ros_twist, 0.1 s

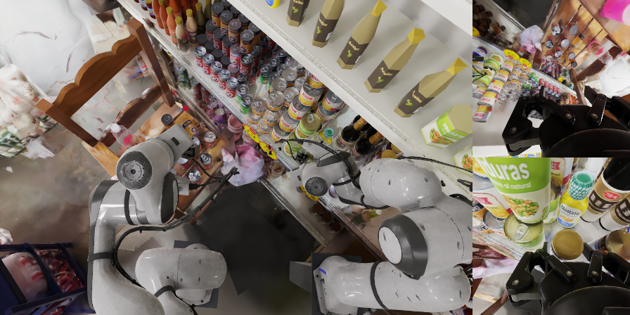R 460 -165 196, 56 -18 -81, -31 -95 -1, 79. L 355 333 525, 48 0 -88, 3 100 2, 89. Camera 72 133 1335, 30 2 -95, 8 -100 0

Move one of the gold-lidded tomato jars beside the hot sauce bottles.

right_twist: {linear: {x: 0.000, y: 0.000, z: 0.000}, angular: {x: 0.00, y: 0.00, z: 0.00}}
right_gripper: {position: 0.074}
left_twist: {linear: {x: 0.000, y: 0.000, z: 0.000}, angular: {x: 0.00, y: 0.00, z: 0.00}}
left_gripper: {position: 0.089}
